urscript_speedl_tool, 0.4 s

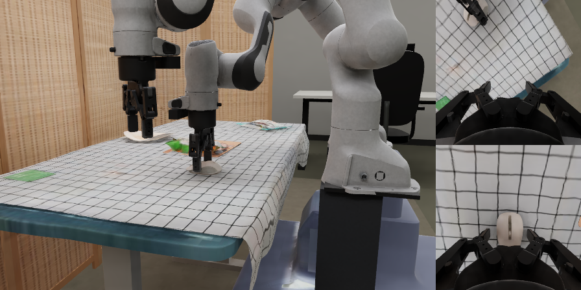R -43 265 1005, 0 100 0, 28 0 96, 85. L -167 134 792, 0 100 0, 52 0 -86, 81. Camera 286, 0 20 98, 100 0 0

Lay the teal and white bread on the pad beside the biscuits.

speedl(in_tool([-0.005, 0.050, -0.183, -0.01, -0.03, 0.12]), a=5) # right
rq_move(0) # right
speedl(in_tool([0.188, -0.157, 0.020, 0.06, 0.07, 0.01]), a=5) # left
rq_move(187) # left
